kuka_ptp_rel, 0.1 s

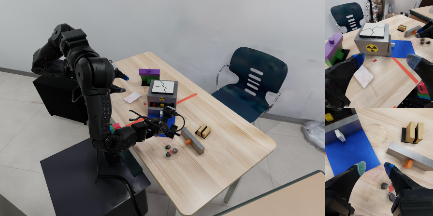R joints -15 35 -10 90 25 12 -22, 275 -185 74, 64 29 -71, 40 -91 0, 41. L joints 44 -33 -1 113 -14 -20 -8, 204 123 178, 77 -54 -33, -58 -81 -2, 93. Camera -124 -718 825, 41 61 -68, 83 -56 0

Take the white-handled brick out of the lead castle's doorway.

R: PTP_REL {A1 4.34, A2 -1.58, A3 -3.93, A4 -2.67, A5 -2.48, A6 2.89, A7 0.28}
R: GRIP(42.2)
